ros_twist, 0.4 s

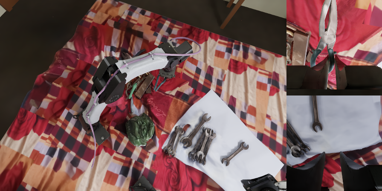R 337 -416 147, 40 -6 -91, -17 -98 -1, 32. L 467 151 87, 30 12 -95, 55 -83 6, 11. Camera 155 4 756, 21 22 -95, 73 -68 0

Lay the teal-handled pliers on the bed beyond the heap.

right_twist: {linear: {x: 0.000, y: 0.000, z: 0.000}, angular: {x: 0.00, y: 0.00, z: 0.00}}
right_gripper: {position: 0.032}
left_twist: {linear: {x: 0.084, y: -0.010, z: -0.142}, angular: {x: -0.02, y: -0.01, z: -0.15}}
left_gripper: {position: 0.000}
